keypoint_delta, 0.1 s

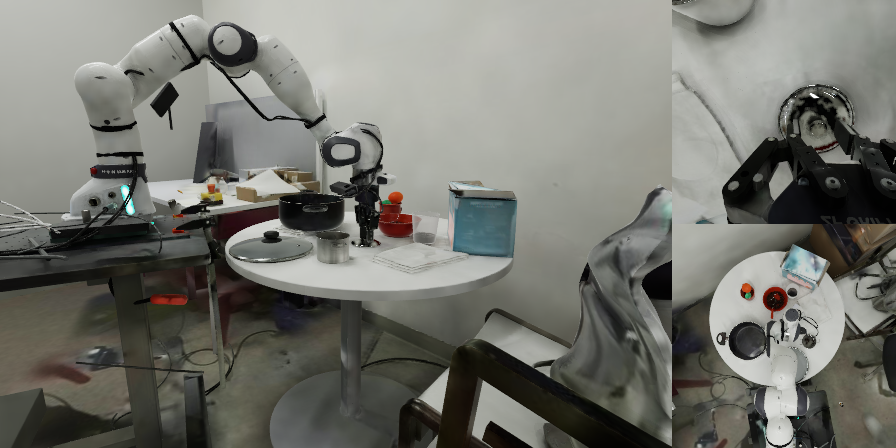R 95 301 1134, 0 100 0, -35 0 94, 42. Camera 325, 0 22 97, 100 0 0

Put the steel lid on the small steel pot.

R498498499502500496499500505
